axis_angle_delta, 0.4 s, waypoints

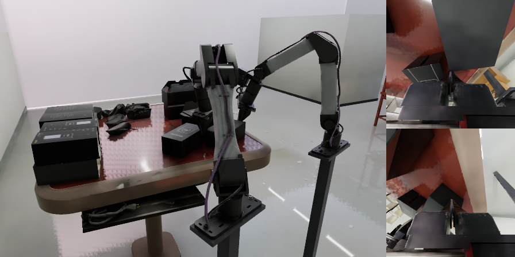R 350 -153 60, 37 11 -92, -63 -69 -34, 0. L 355 60 69, 3 -30 -95, -100 -5 -2, 0. Camera -371 769 469, 70 -62 -36, -67 -74 -1

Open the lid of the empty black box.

right position: -1.3 0.5 0.3; rotation: 0.86 0.51 -0.04 1.7
left position: -0.3 -1.1 -0.2; rotation: -0.86 0.35 -0.38 3.4
